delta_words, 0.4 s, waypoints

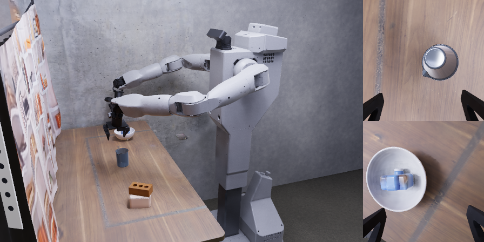R -456 736 2182, -5 93 -37, -75 21 63, 89. L -367 704 1670, -15 95 27, 89 1 46, 88. Base. Head 0 54. Camera 905, 0 34 94, 100 0 0

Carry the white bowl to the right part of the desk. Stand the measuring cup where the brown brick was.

R right 1 near 2 tipaway 0 open 1 L right 1 down 1 away 1 tipaway 0 open 2 B500500500
